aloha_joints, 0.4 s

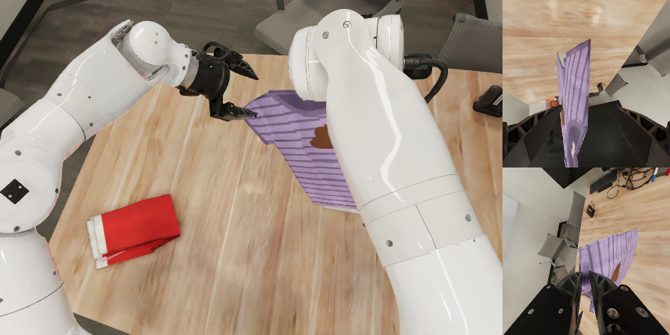R joints 74 -81 -58 -74 -129 -24 -67, 528 -143 595, 65 -24 -72, -76 -20 -62, 12. L joints -40 -68 58 -61 80 1 56, 590 51 417, 31 -72 -63, 95 18 25, 81. Camera 90 -53 1054, 45 10 -89, 21 -98 0
[-0.700, -1.179, 1.010, -1.071, 1.403, 0.014, 0.969, 0.98, 1.300, -1.422, -1.009, -1.288, -2.259, -0.411, -1.168, 0.14]

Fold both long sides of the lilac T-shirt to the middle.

[-0.668, -1.208, 0.999, -1.055, 1.395, 0.018, 0.945, 0.99, 1.300, -1.422, -1.009, -1.288, -2.259, -0.411, -1.168, 0.00]
